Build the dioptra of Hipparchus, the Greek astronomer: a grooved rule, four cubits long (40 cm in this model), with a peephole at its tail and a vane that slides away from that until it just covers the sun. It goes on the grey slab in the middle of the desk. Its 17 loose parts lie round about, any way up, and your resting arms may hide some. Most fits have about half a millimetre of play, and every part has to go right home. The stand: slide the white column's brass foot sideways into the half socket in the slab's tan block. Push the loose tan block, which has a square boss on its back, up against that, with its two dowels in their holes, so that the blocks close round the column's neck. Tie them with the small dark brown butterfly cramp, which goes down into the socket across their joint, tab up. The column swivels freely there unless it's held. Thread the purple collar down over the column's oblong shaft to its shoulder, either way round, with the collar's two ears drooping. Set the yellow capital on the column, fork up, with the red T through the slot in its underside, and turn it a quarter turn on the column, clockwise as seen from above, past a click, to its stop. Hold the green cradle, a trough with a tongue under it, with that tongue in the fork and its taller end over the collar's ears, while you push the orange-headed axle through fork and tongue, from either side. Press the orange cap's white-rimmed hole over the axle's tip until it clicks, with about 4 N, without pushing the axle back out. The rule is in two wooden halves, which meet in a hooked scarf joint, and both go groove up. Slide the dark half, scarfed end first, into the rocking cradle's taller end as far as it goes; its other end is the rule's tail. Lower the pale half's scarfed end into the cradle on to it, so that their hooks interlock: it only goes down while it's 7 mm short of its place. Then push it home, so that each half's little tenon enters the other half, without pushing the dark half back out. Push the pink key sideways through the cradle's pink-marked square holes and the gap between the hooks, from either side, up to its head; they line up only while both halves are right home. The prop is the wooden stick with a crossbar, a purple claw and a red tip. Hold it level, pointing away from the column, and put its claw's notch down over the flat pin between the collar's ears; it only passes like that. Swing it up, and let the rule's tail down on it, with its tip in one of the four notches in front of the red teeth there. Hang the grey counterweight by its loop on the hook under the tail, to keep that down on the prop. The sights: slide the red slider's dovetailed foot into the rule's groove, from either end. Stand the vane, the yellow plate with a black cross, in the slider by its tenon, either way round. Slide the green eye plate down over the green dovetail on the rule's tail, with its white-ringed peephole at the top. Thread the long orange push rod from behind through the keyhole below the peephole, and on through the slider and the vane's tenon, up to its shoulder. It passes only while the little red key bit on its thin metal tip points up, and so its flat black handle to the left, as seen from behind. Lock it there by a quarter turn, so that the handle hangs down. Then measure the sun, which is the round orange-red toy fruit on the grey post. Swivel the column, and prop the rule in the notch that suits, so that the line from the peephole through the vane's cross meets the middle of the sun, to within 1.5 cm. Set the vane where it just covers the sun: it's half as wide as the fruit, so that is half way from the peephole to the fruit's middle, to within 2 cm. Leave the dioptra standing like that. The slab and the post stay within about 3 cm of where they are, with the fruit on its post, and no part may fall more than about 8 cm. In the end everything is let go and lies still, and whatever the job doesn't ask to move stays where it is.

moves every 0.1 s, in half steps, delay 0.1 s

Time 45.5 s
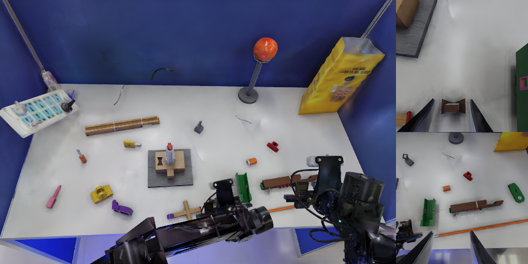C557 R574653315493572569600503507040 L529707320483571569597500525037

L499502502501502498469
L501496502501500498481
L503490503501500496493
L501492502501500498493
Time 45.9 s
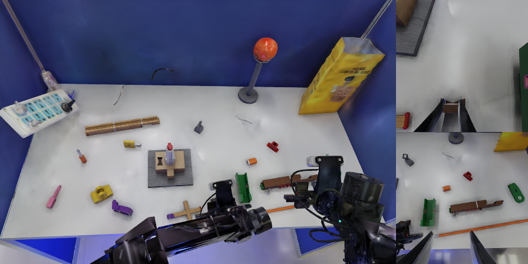C557 R574653315493572569600503507040 L529708320483571568597500524013

L499496502501500498493
L499466502
L500434500
L500444500
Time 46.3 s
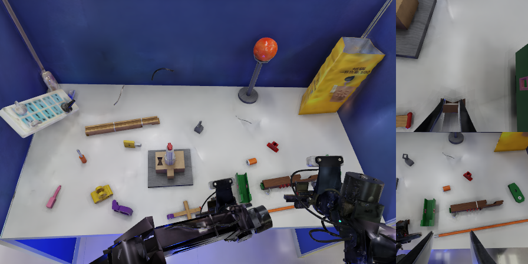C557 R574653315493572569600503507040 L529703321484571568597499524013

L496476499
L495504496
L497506497
L499504498
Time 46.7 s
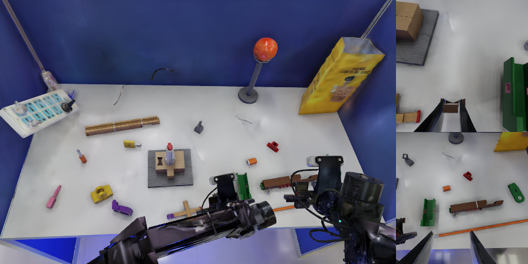C557 R574653315493572569600503507040 L529699321484571568597499524013

L499504498
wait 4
R483510543504490501500 L477518520482512511490
R465520583510478503500 L457534539462526522490
R448532606515470506500 L445536553450540521490
R438530603519468508500 L447524553450546514490
R426534595519466508500 L456518541452554507490
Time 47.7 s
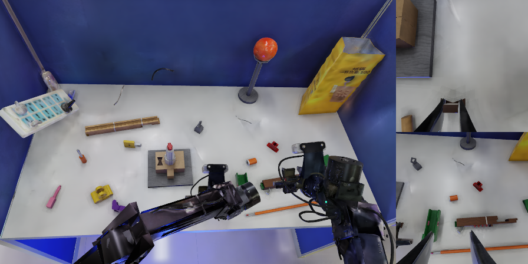C557 R566660332481569570597505522040 L517706329484585550599516504013

R420536587519466508500 L461518532454560501490
R411542574519464508500 L462512530461564492490
R408546565521464508500 L457510531465566490490
R400550550521462508500 L445504544477564487490
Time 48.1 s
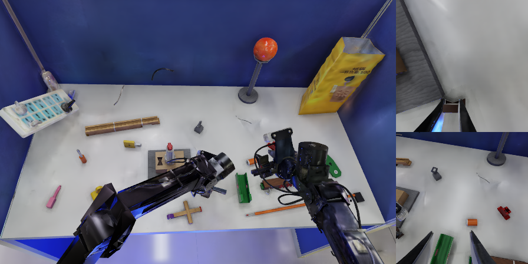C557 R550670345462561569590507543040 L512708331505597524592505462014

R397550538520462510500 L433500557487562486490
R394550521520462510500 L419494568501560484490
R393552508520462510500 L413490576511556483490
R393552489519460512500 L413482583523552478490
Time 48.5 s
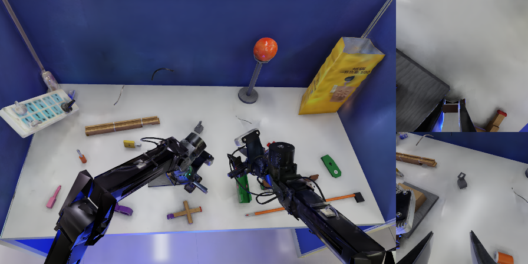C557 R531683349444553563577507563040 L505708332530595500567479429014

R397550476521460513500 L419472584533552474490
R400546458521460513500 L425462584541550468490
R403544446521460513500 L432452582548548464490
R412540432519458514500 L436444577553544461490
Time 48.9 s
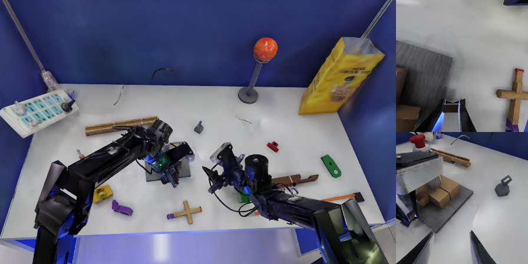C557 R513695342426543552559505580040 L491704341549587500537479409014

R419536422519458514500 L447442551548548458490
R449514447514474510500 L458458550550536465490
R477496479509488505500 L463474554548526472490
R496490499506498502500 L476482553540512485490
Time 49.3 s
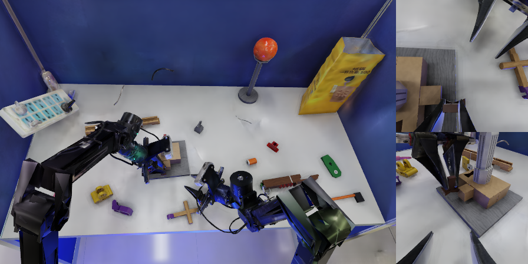C557 R502700332416535541544502590040 L485700342568573496509486401014

L483484551531502495490
L487484550525496499490
L487484550523494499490
L487484550523494499490
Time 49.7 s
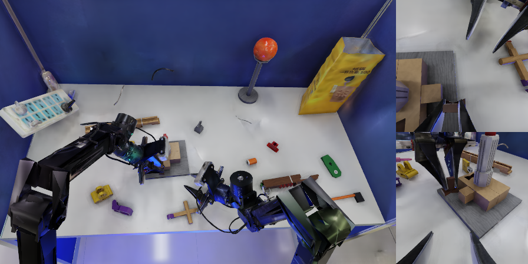C557 R502699332416535541544501590040 L484700342570571496506489401014

L487484550523494499490
L487484550523494500490
L487484550523494500490
L487484550523494500490
L487484550523494500490
L487484550523494500490
L487484550523494500490
L487484550523494500490
L500500500500500500490
hold
L499498504
L503494505
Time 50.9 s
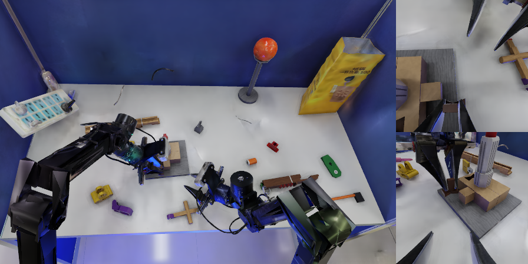C557 R502699331416535541544501590040 L484701342569573496506489401014

L503494505
L493476508506496495490
L481460513508494494490
L477454529512492493490
L479462536510492495490
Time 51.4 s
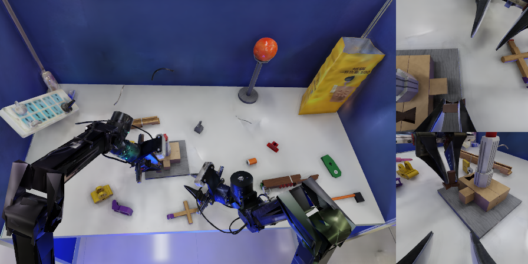C557 R502699331416535541544501590040 L480696345570572502510494401014

L486476546510494495490
L490484555508494494490
L493498552506494495490
L496502549506494495490
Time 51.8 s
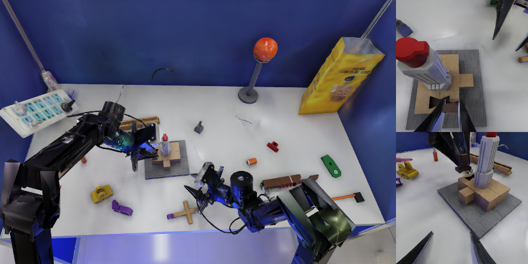C557 R502699331416535541544501590040 L477694355570570510515500401014

L505512531504498495490
L513522514
L512516501
L509504498
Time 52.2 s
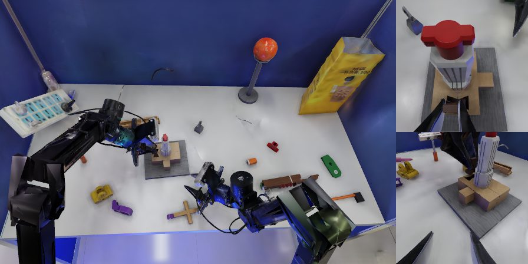C557 R502699331416535541544501590040 L477697359571570513516501401014

L507498496
L507498496
L507498496
L506498495
L506498495
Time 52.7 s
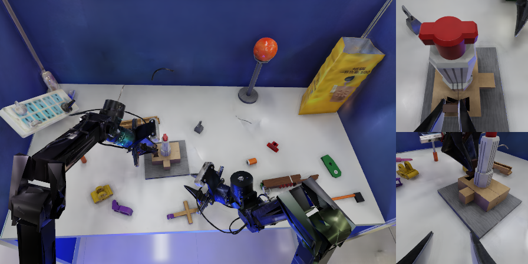C557 R502699331416535541544501590040 L478697359571570513516502401013

L505498497
L502498499
hold
hold
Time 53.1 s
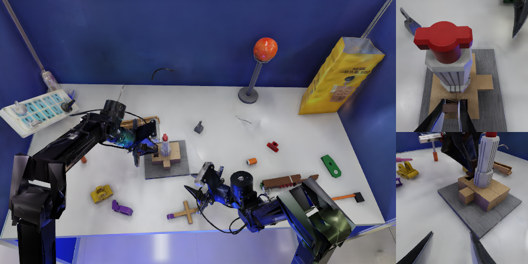C557 R502699331416535541544501590040 L478697359572569512516501401014

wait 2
L501502496
L502504494499500504490
L501504496
hold
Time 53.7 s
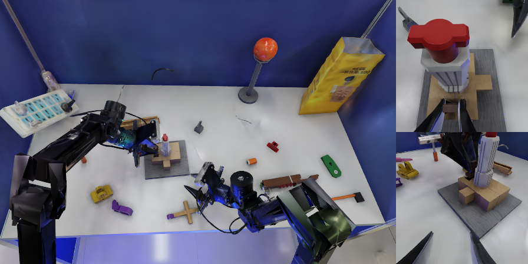C557 R502699331416535541544501590040 L479698358572569511515500401014

L496500501
L493500502
L493502502
L495500503
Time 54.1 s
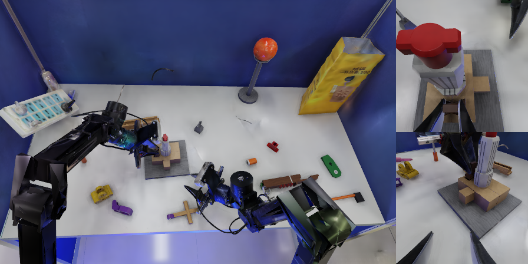C557 R502699331416535541544501590040 L479698358571569511515500401014

L498498501
L498498501
hold
hold
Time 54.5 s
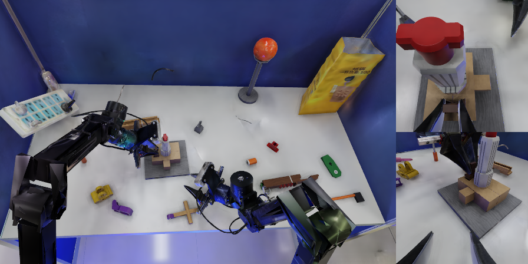C557 R502699331416535541544501590040 L478698358571570511516500401014

hold
hold
L500496500
L498492501
L498494501
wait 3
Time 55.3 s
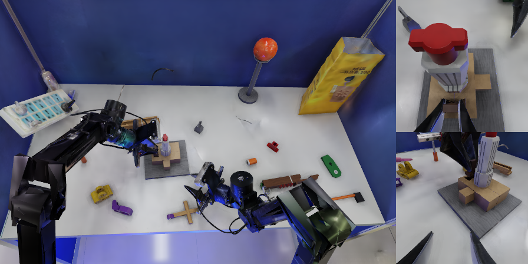C557 R502699331416535541544501590040 L478697358571570511516500401014

L501504498
L501508498
L502514499
L502518501
L502520501
L501524498
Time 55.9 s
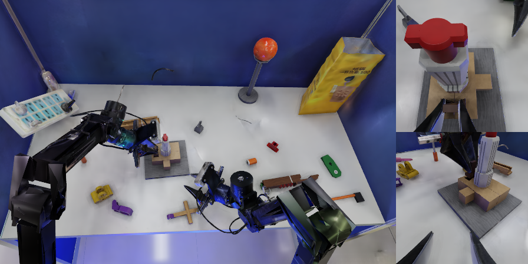C557 R502699331416535541544501590040 L478698358571570512516501401014

L501522496
L499522498498498501490
L497524497495498503490
L497522497
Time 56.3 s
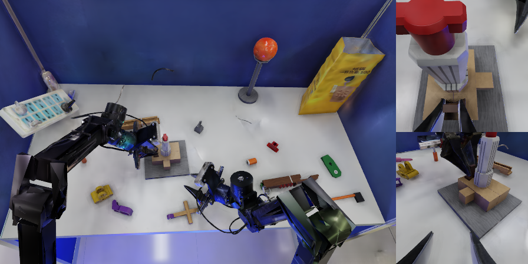C557 R502699331416535541544501590040 L478700358571570512516501401014

L497518497
L497514497
L497514497
L497514497
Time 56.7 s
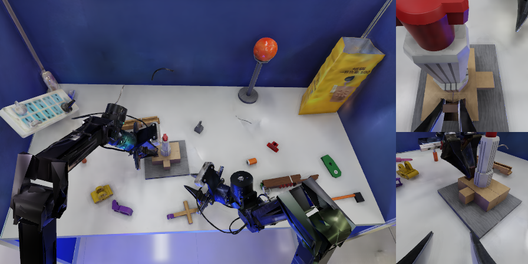C557 R502699331416535541544501590040 L478701358570570512516500401014

L497512497
L499510498
L499510498
L497508497
L499508498
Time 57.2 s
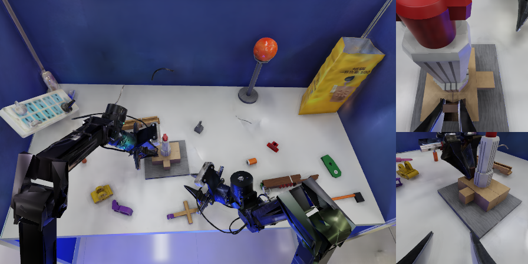C557 R502699331416535541544501590040 L478701358571570512516500401014

L499508498
L498508499
L496508499
L496508499
L496506499
L498506499
L498508499
L496506499
L496506499
R508492521499492489526 L500502500500500500490
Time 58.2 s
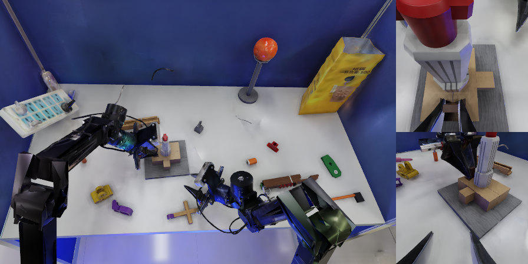C557 R502699331416535541544501590040 L478701358571570511516500401014

R516484544500484479526 L502496501
R516486559498474470530 L502496501501500498514
R509502553493468467517 L502498501501500498506
R497512551490462470513 L504494499
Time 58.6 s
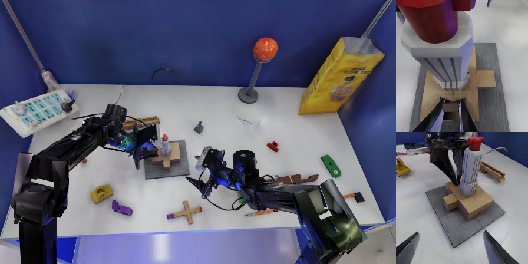C557 R505694344417545532532493594080 L478702358571570511516499401022

R490520549487460473505 L503492503
R481526542488460478505 L490478499
R477526535489462480500 L474466496
R479528521487464486500 L464454475503502509504
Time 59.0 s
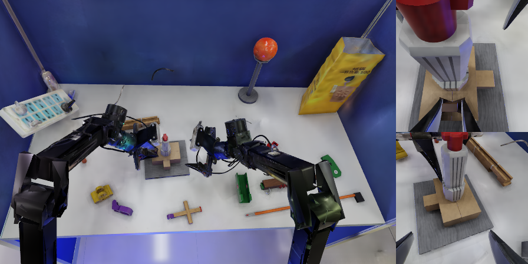C557 R501697356420558511509494599087 L476702357570571510517497402020

R482524511488466492500 L464442458506506521500
R484522506487466496500 L480448427510514536515
R485518508488466497500 L491466403511518549513
R492512498490478497500 L486478394512522558513
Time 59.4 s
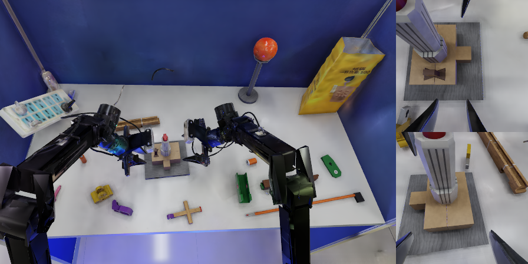C557 R498700362422562492489498599087 L469697344550586508512503401035

R500506485492490500500 L473478400514522558507
R500498485494496500500 L467486407512522558500
R498496491 L470496412508522559500
R498496491 L478504418502524557500
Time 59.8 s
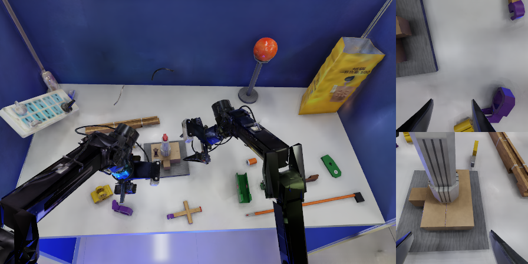C557 R498701361423563488485500599087 L462696324510599508494509401041

R498500491 L483508424500522556500
R498500493 L485504437502524557500
R497500495 L485498445502524557500
L491494468502514534500
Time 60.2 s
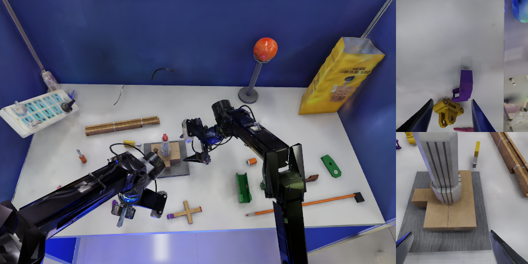C557 R498701360423562487484502599087 L459698311472595510474502403041

L497492489502504509500
L504492501
L508494502500498494500
L510492501500500494500
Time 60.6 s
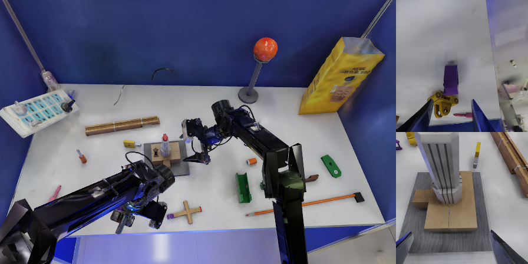C557 R498701360423562486484502599087 L458698310465593511472501404041

L510492501500500494500
L508494500500500494500
L506496500
L506498500
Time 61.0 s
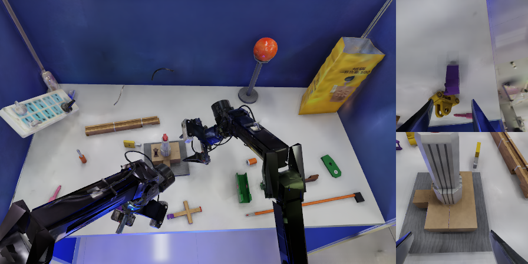C557 R498701360423562486484502599087 L458697310467594511472501404041

hold
hold
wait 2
R488510499 L495518503
R476520497 L488536505
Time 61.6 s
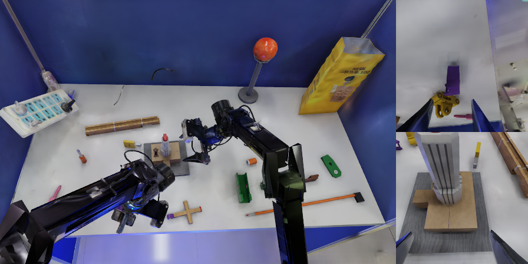C557 R498701360423562486484502599087 L459698310468594511472502404041

R471524498 L484544506500502500500
R475524499 L486544506
R485518502 L490534505
R487516502500504500500 L493528504
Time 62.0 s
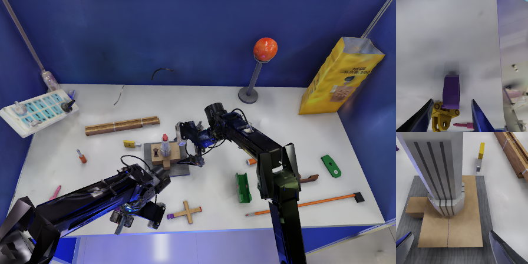C557 R492705359422561485483502599087 L456705311469594511472502404041

R495512503 L495516503
R499508504 L496508501
R501504502501502498468 L496504501501502502466
R503504503501502498468 L496504501499502502466
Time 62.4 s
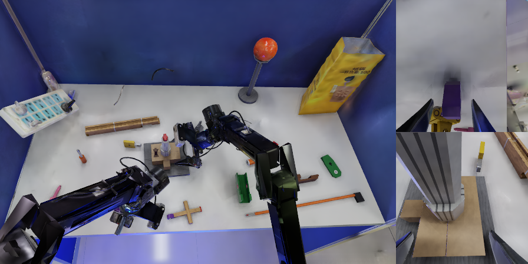C557 R491706359422561486484502599075 L456706311469594512472503404028

R503504503501502498480 L496504501499502502479
R502504499501500498490 L496502501499500502492
R502504499501500498490 L496502501501500502492
R502504499501500498490 L496502499501500502492
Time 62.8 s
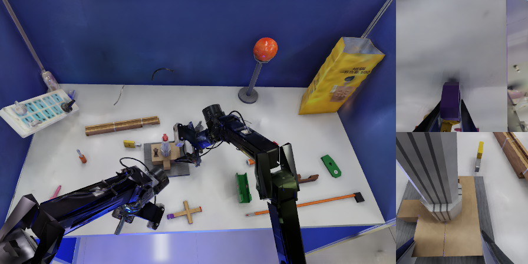C557 R491706359422561487484501599066 L456707311469594512471503404015

R505504489501502498490 L498474499
R508504479499504498490 L499450498
R507504477 L501444498
R507504469499502498490 L499468498
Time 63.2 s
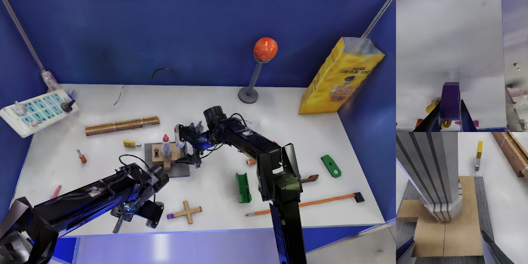C557 R492706358421561490488501599066 L456700312468594513471503404015

R508504459 L497488497
R504504466 L501494498
R500504465498498499490 L502496499
R501504463 L502494501
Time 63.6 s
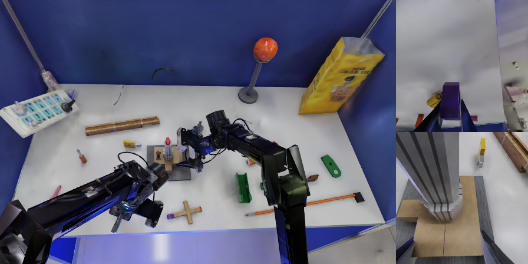C557 R494706355421561493491500600066 L455700311468594512471502404015

R499504460 L502494501
R495504467 L502496501
R496504465498494499490
R494504463
